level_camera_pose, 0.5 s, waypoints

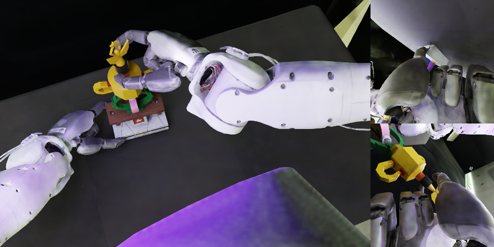R -115 514 320, -91 40 -6, 6 0 -100, 37, tips -32 -72 202, -27 -116 199, -14 -76 99, 6 -79 90, 22 -88 79. L -174 769 303, 61 77 18, -28 -1 96, 69, tips -54 58 199, -52 142 199, -18 73 100, 1 74 93, 22 80 85. Camera 789, 0 93 38, 100 0 0
R471629330409540494506500400037t500500500i500500500m500500500r500500500l500500500 L456692326561577518472499596069t500500500i500500500m500500500r500500500l500500500

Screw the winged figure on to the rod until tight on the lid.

R472629331427540444561500421039 L456692326561577518472499596027i500499500
